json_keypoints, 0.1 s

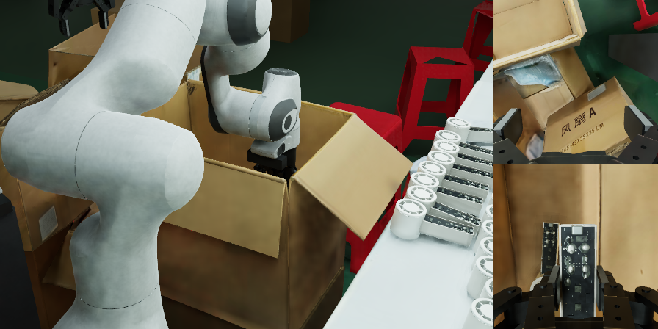R 605 -36 -88, 1 0 -100, -27 96 0, 26. L 325 302 318, -1 1 -100, -100 0 1, 85. Camera -314 -893 688, 60 64 -48, 73 -69 0
{"right": {"points": [603.5, -36.7, 32.4, 611.6, -58.6, -87.5, 598.9, -14.0, -87.6]}, "left": {"points": [326.5, 300.4, 438.2, 272.3, 302.3, 318.9, 377.3, 302.1, 317.5]}}

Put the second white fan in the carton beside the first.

{"right": {"points": [606.0, -30.0, -1.6, 611.4, -39.2, -121.5, 606.2, -19.7, -121.6]}}
